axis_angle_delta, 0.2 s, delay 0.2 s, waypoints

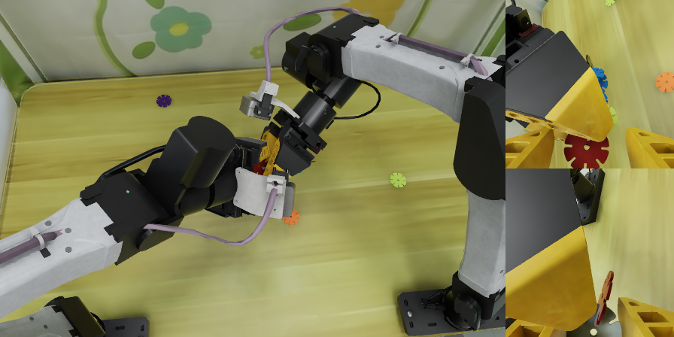R 222 5 166, -58 68 -45, 73 19 -66, 31. L 211 17 180, 42 -68 -59, -74 12 -66, 47. Camera -54 79 736, 43 -8 -90, -9 -99 4

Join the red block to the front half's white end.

right position: 3.9 -2.4 -5.5; rotation: -0.16 -0.89 0.42 20.2; gripper: 2.0
left position: -1.1 -1.7 -6.2; rotation: -0.20 0.81 0.55 21.7; gripper: 4.8
